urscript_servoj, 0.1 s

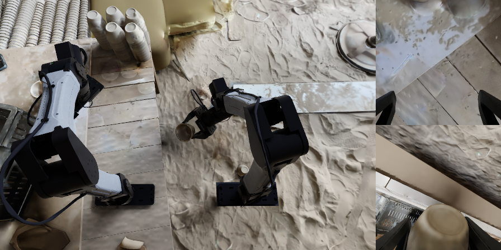R joints 16 106 50 -34 -51 61, 229 -7 510, -22 75 -63, -75 -54 -37, 59. L joints 16 94 72 -58 -18 -39, 301 350 604, 8 34 -94, 84 -53 -12, 93. Camera -4 -2 1294, 30 0 -95, -1 -100 0
servoj([0.2860, 1.8465, 0.8655, -0.5963, -0.8912, 1.0585]) # right
rq_move(102) # right
servoj([0.2772, 1.6324, 1.2482, -1.0062, -0.3077, -0.6778]) # left
rq_move(14) # left

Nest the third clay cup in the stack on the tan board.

rq_move(110) # right
servoj([0.1393, 1.4696, 1.0850, -0.9495, -0.3765, -0.7661]) # left
rq_move(11) # left
